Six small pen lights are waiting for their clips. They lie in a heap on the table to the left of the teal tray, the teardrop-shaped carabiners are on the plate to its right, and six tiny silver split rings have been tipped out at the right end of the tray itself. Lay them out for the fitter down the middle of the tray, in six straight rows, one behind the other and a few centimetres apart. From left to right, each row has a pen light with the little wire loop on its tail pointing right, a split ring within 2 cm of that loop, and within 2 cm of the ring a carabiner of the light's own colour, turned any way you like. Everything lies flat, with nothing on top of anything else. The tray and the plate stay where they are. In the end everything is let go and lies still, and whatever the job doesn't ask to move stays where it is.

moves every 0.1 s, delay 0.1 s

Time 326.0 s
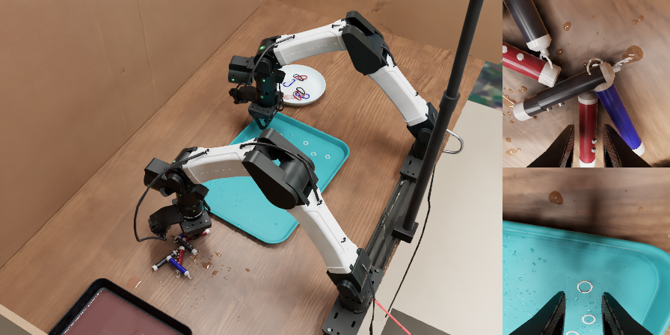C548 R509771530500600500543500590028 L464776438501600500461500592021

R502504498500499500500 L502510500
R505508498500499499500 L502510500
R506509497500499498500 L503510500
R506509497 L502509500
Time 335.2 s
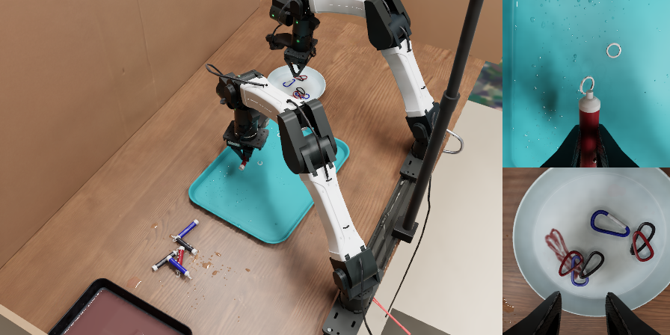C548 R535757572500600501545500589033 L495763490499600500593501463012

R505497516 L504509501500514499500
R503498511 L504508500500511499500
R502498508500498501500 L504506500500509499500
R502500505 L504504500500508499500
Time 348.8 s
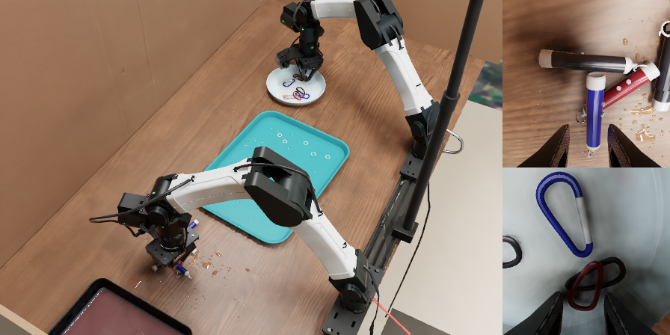C548 R543776589501600499470502595029 L455769414498600500567501574028

R499493502502500501487 L507517499499501496500
R498491503502500502490 L507516499499500496500
R498489503503500502493 L507515499499500495500
R498487504503500502494 L507514499499500495500
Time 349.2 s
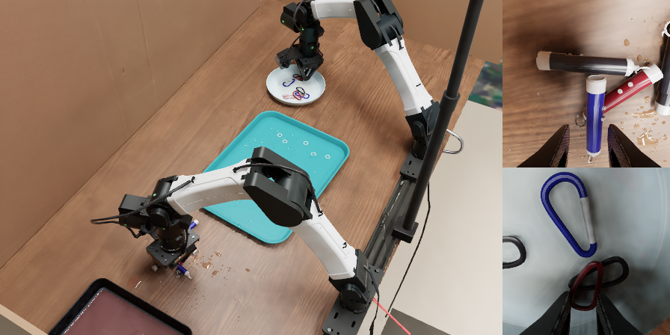C548 R543776589501600499470502595020 L456770414498600500568501574028

R497484504504500502494 L506513499499501496500
R497481505504500503504 L506513499499500496500
R497479505505500503500 L506513499499500496500
R496480505504500503500 L504511500499500497500
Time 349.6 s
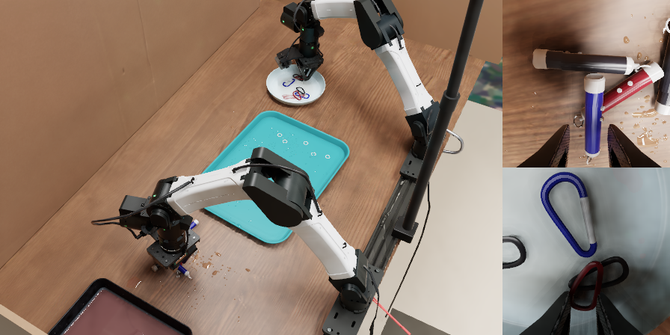C548 R543776589501600499470501595020 L457772414500600500568500574028

R497480505504500503500 L502506500
R496480506504500503500
R497480505504500503500
R497480506504500503500
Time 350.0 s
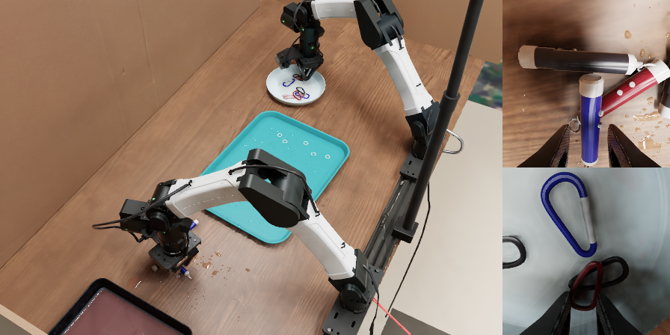C548 R543776589501600499470501595020 L457773414502600500568499574028

R497480505504500503500
R497483505504500502500
R497488503503500502500
R498495502
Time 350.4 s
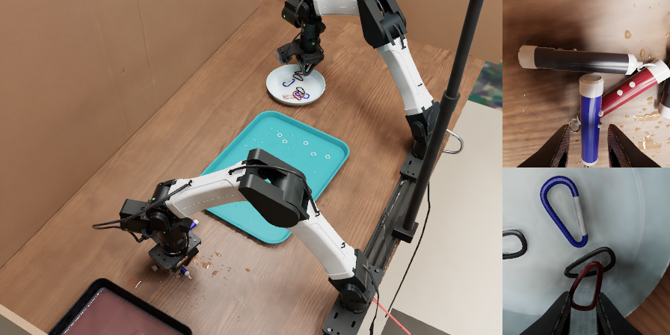C548 R542771590499600503470497595020 L457773414502600500568499574028

hold
hold
hold
R495487494501498501500 L500500500500500500494
R492474489502495502500 L500500500500500500494
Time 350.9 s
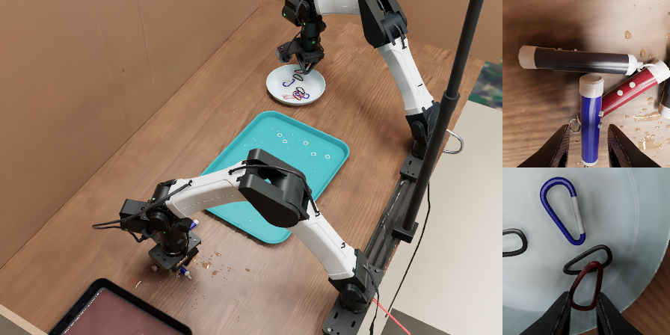C548 R542770590498600503470497595020 L457773414502600500568499574026

R492473489503495502500 L500500500500500500487
R487480478502493502500 L500500500500500500487
R483492465500490500500 L500500500500500500491
R483502455498489498500
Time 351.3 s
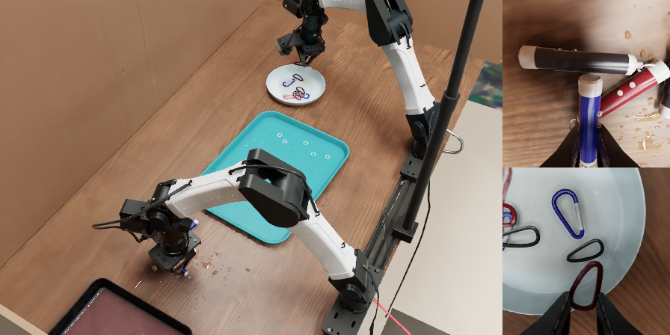C548 R540761586495600507466492594020 L457773414502600500568499574012

R483506453498489497500
R484505454499490498500
R484504455499490498500
R489503467499494499500
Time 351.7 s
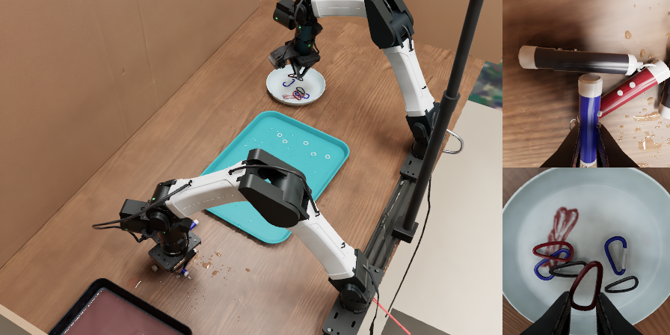C548 R534762572497600505454494588020 L457773414502600500568499574012

R489504468499494499500
R488505464499494499500
R486505456499493498500
R488505465499495499500
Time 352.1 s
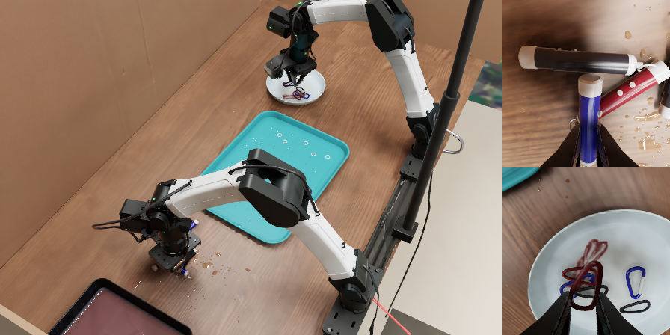C548 R530762562497600504446495584020 L457773414502600500568499574012

R489505465499495499500
R489505463499495499500
R488505457498493498500
R489504465499495499500
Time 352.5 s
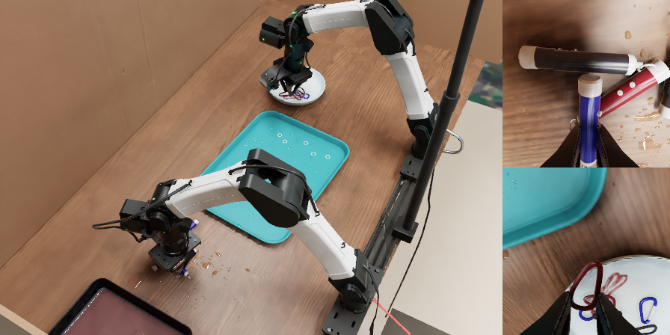C548 R526762551497600504439495579020 L457773414502600500568499574012

R490505466499495498500
R490505463498495498500
R488505456498494498500
R491505465498495498500
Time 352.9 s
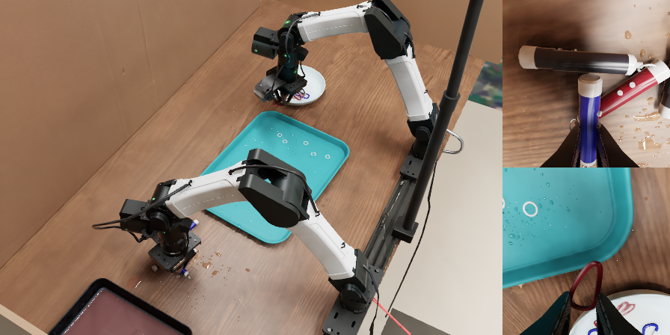C548 R521762541496600504433495574020 L457773414502600500568499574012

R488503467499496499500
R484502466499495500500
R479500461499494501500
R480500466499495501500
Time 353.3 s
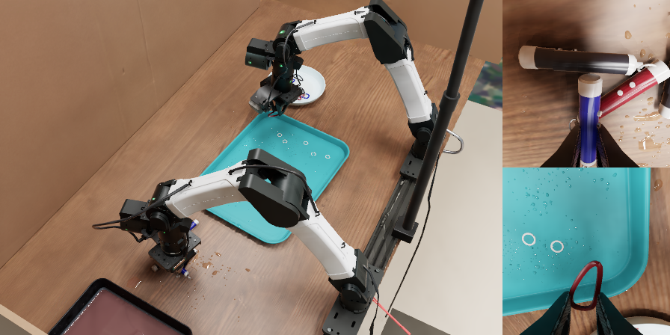C548 R517761532496600503428494569020 L457774414502600500568499574012

R483505466498495499500
R486512463498495496500
R484517456498493495500
R489520465498495495500
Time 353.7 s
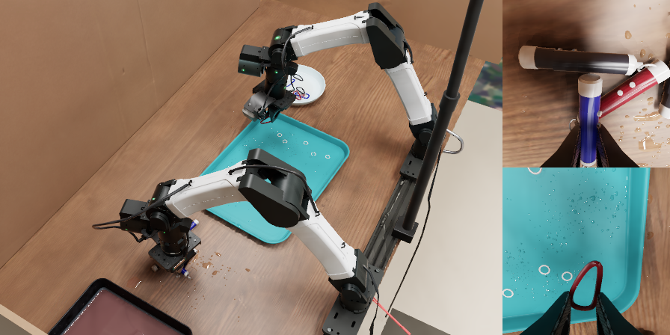C548 R511758520493600503422492562020 L457774414502600500568499574012

R492523469498494495500
R491523471498492495500
R492521478498494496500
R497528482498492495500
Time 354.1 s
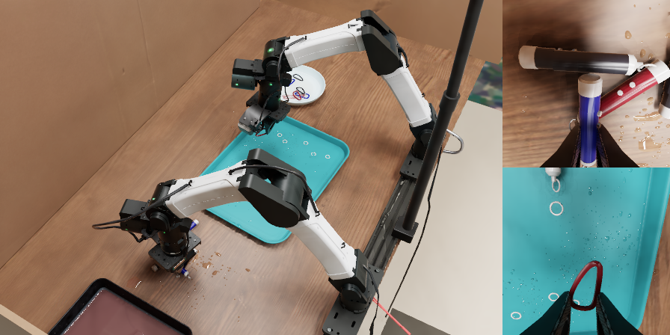C548 R508761512494600502418494556020 L457774414502600500568499574012

R501532489499492495500
R503537491499491494500
R506538491499491493500
R511538491498492491500
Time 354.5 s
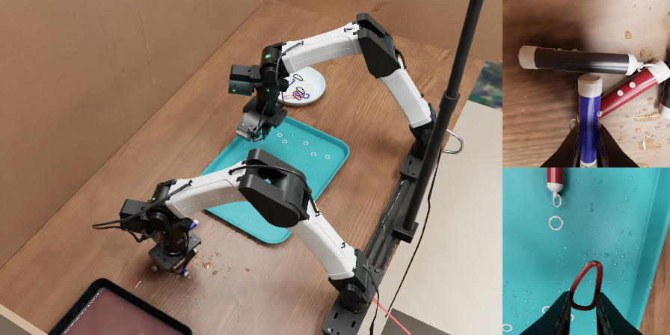C548 R506764512493600503414492551020 L457774414502600500568499574012

R513536491498493491500
R513534491498494492500
R513533491498495492500
R514532491498495492500
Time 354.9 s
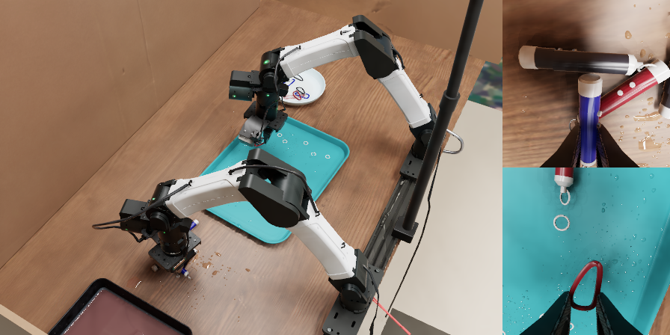C548 R508768511495600502412494547020 L457774414502600500568499574012

R513532491498495492500
R513530491498496492500
R511528491498497492500
R510526491498497493500
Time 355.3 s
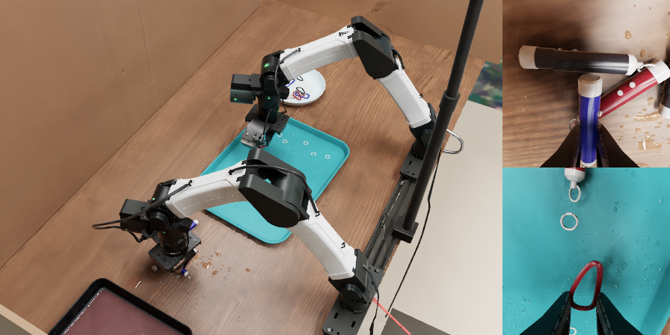C548 R509769511496600502411495545020 L457774414502600500568499574012

R509525491498498493500
R509524491498498493500
R509524491498498493500
R508520492498498494500
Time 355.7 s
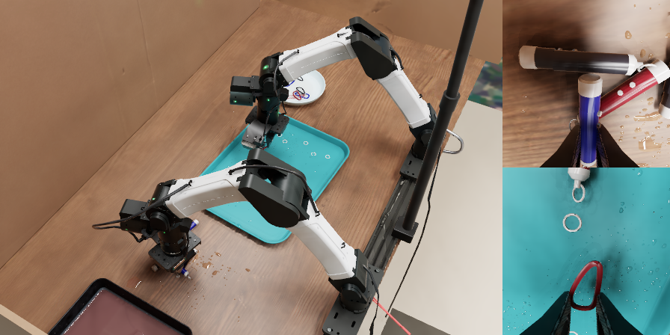C548 R510773511499600502410498544020 L457774414502600500568499574012

R505511494499499497500
R501503497
R500501498
hold
